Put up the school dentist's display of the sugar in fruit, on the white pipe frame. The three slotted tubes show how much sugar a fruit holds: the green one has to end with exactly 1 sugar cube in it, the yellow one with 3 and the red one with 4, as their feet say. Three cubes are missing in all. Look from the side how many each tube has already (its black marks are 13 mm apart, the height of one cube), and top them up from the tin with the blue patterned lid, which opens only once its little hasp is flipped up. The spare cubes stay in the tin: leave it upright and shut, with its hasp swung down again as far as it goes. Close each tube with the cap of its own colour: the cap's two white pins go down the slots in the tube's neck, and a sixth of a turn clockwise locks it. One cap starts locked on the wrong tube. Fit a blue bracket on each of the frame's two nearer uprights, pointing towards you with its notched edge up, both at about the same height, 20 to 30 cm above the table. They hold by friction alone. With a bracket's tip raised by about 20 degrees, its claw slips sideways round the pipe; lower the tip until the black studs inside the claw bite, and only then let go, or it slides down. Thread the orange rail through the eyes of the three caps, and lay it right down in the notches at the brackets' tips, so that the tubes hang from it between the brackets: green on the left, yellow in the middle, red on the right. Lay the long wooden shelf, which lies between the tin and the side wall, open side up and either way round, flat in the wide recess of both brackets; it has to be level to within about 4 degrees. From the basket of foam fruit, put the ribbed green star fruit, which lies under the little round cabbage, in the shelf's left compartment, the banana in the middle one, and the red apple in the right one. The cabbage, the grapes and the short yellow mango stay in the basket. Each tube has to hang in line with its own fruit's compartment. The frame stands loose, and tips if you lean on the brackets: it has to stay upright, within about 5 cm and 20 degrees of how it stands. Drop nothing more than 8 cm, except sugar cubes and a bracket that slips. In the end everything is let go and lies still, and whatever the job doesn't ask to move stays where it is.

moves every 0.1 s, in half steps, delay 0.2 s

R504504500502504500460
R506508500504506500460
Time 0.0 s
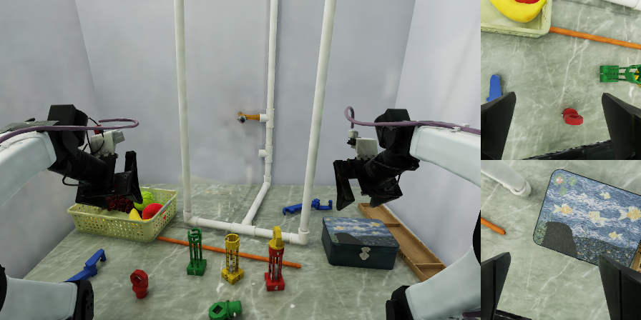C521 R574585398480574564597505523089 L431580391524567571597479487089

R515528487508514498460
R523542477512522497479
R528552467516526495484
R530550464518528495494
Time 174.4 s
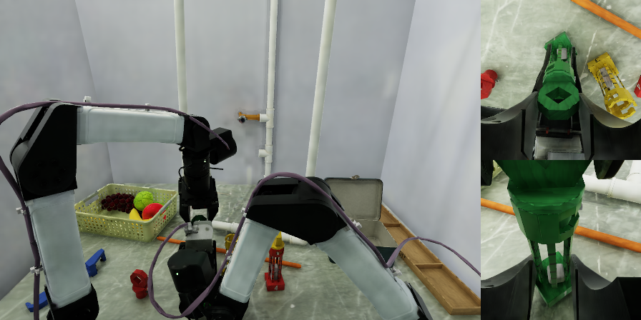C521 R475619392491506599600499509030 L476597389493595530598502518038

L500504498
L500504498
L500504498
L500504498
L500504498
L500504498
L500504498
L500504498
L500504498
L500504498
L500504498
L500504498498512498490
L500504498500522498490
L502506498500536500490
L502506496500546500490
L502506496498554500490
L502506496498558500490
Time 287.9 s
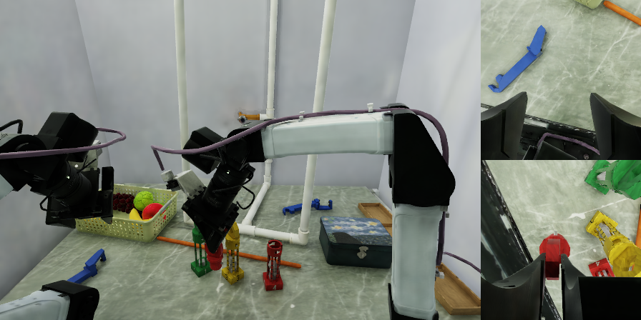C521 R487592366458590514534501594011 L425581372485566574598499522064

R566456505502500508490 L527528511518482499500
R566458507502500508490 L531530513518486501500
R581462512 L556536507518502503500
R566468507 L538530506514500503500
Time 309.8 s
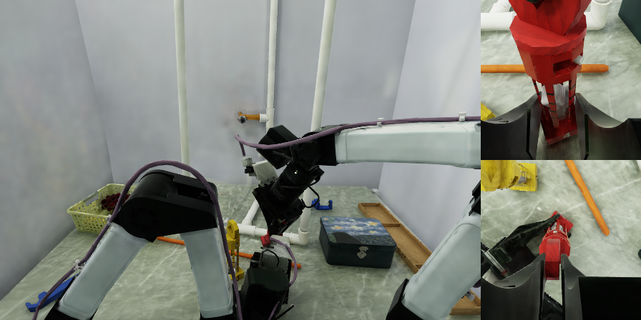C521 R520593379467586538575500566011 L523622381525506597597502475031

R504506502496566500490
R504506502496564500490
R504506500496564500490
R506506500496564502490
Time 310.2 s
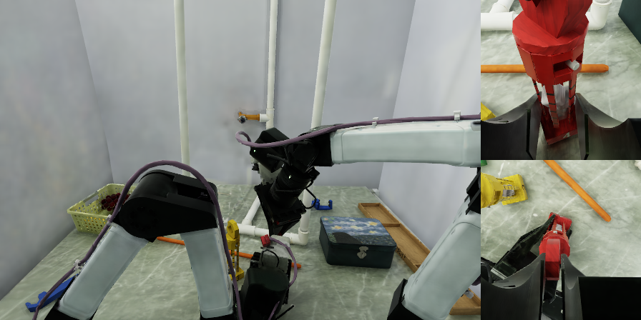C521 R521594379480586547593501538012 L523622381525506597597502475031

R506506500496566502490
R506506498496560502490
R506506498496556502490
R504506498498540502490
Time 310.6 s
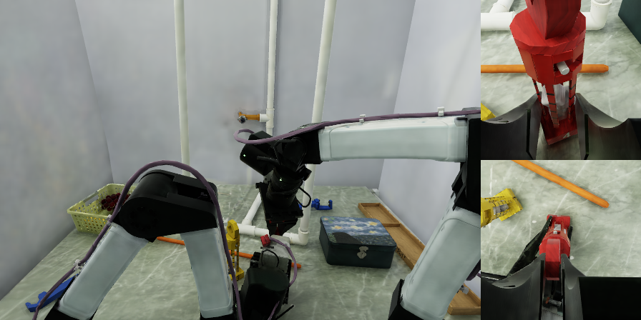C521 R521594379494586551599501510012 L523622381525506597597502475031

R502506496498526500490
R500506496498516500490
R500506498496512500490
R500506496496508502490
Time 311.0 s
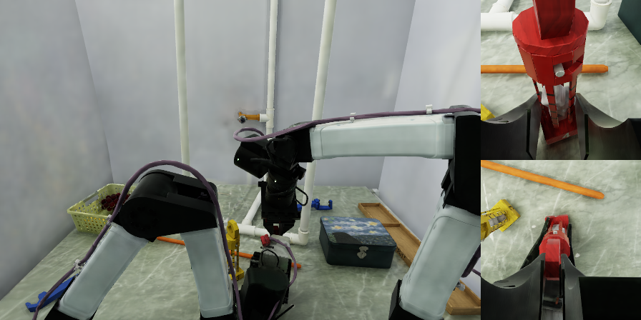C521 R522593379501586552600501497012 L523622382525506597597501475031

R500506496496508502490
R498506496496506502490
R500506496496506502490
R498506496496506502533 L496500500500498500534
R498506496496506502533 L498500500500498500534
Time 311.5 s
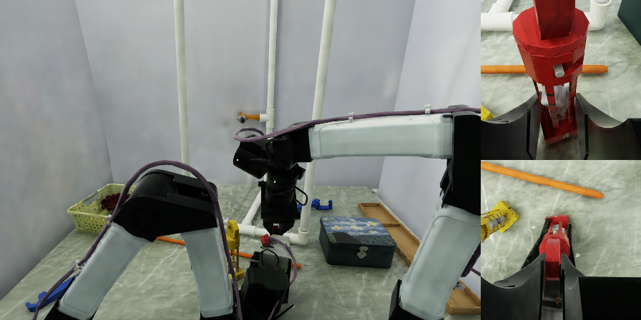C521 R522593379501586552600501496011 L523622382525506597597501474031

R500506496496506500529 L498500500500498500526
R498494498
R496486502
R496484504
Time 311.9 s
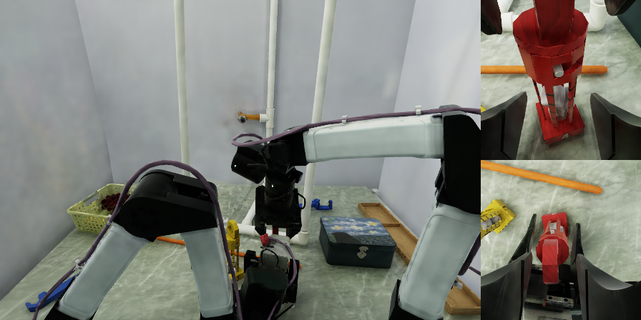C521 R522596378504587549600499493043 L523621382525506597597501474064

R494484504
R494484504
R494484504
R494486504
R498490502
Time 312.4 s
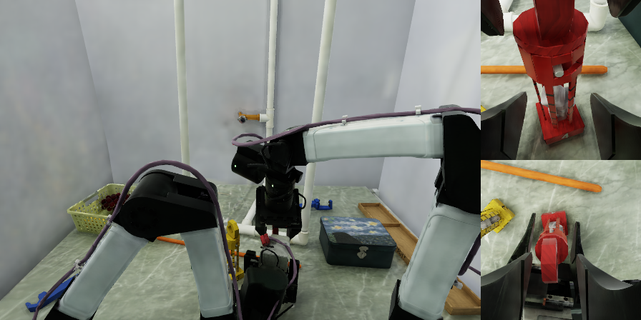C521 R522596378504587549600499492043 L523621382525506597597501474064

R500494502 L498494498
R500494500 L496488496500500502500
L493486484498504502500
L489484475498508500500
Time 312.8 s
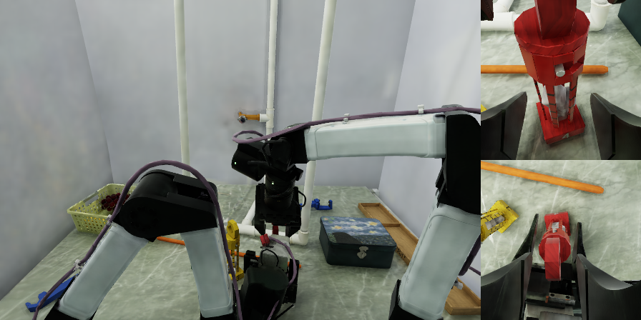C521 R522595379503587550600501492043 L523622382525506597597502475064

L484484461496512498500
L480490453496514500500
L478500451496516504500
R502502500 L478504451496516506500
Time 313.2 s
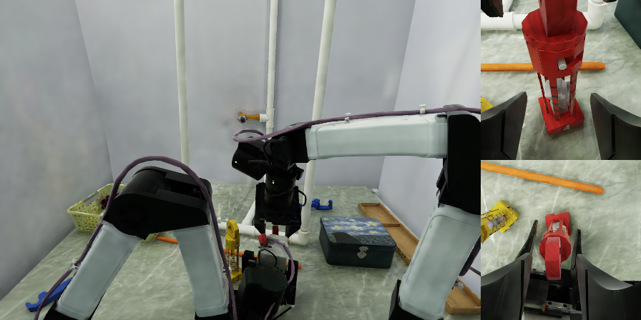C521 R522594379503587550600501492043 L521620377529507596596501471064

R506498498498500498500 L472510453493520514500
R508496496 L468512456489522521500
R509478490498498496500 L452508462485526531500
R509460486 L438508467484528541500
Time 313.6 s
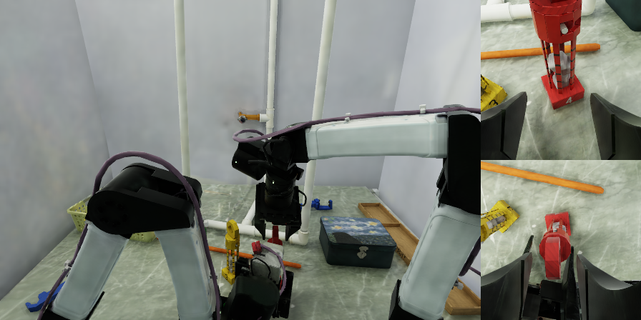C521 R522594378503587550600501492043 L518620371535511593593504464064

R501448486498492498500 L419510476482528549500
R497448486498486498500 L407512481483526553500
R499468488498486496500 L421520484486522545500
R499486488498476496500 L415522490484520547500
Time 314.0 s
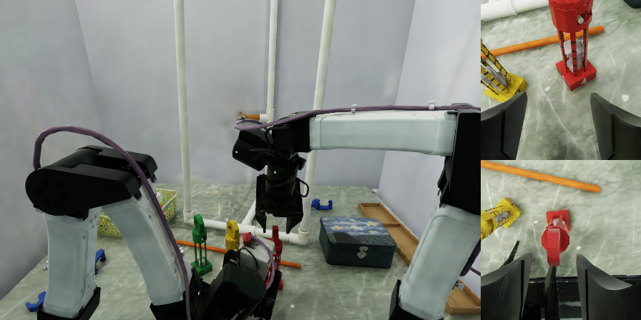C521 R522588378501586550600502494043 L511617368542521588588512455064

R498498490498466496500 L410524494484518551500
R494500494498464498500 L410520498486516547500
R492504496498462498500 L406508503484516547500
R492512498496460498500 L400508505482518551500
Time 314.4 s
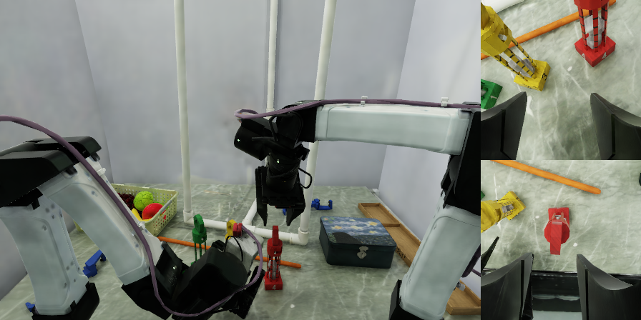C521 R521582377495586551600502507043 L499613366545534582581523446064

R494516498496462496500 L402510507483516553500
R494516502496460498500 L404500511480518551500
R494512504498460500500 L411494512478520551500
R492512502498460502500 L423482514478520547500
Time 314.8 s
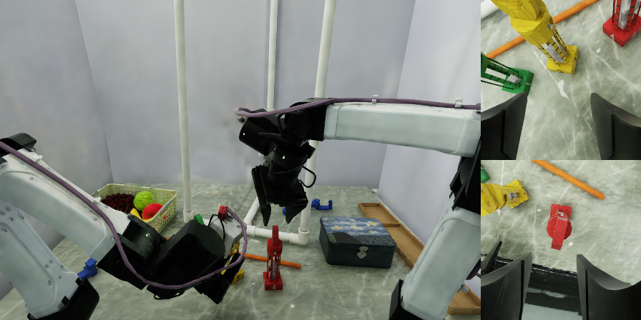C521 R521582376488587548597500524043 L487610369542547578575530441064

R492510502500460502500 L433466517478520541500
R490510502500458502500 L439464519476522539500
R490512502500458502500 L441464523474522539500
R490512504500458502500 L445462527474522535500
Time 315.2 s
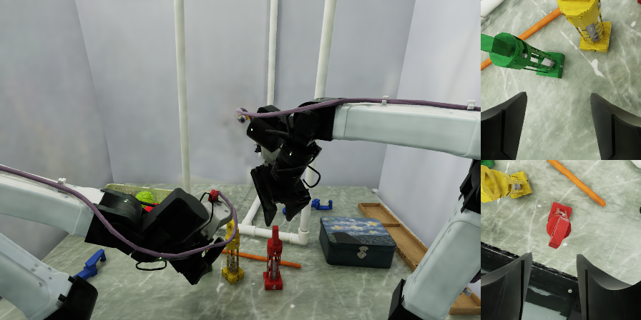C521 R521581376479587545591500542043 L476603374535560572569536437064

R488512503500458504500 L453460528474524533500
R488510503500458504500 L458460532472524531500
R488510503500458506500 L462464538470524532500
R486510503500456506500 L466466542469524530500
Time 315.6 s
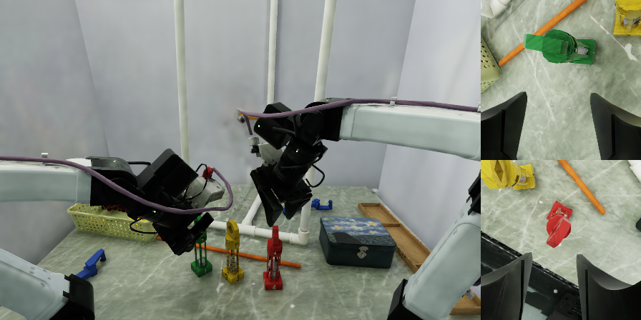C521 R522581376471587541582500558043 L467594382527571565563537432064

R486510503500458506500 L470472538469524526500
R486510501500454506500 L474474543467528524500
R486510501502450506500 L478478551465530522500
R488510501502458506500 L488488539469528518500
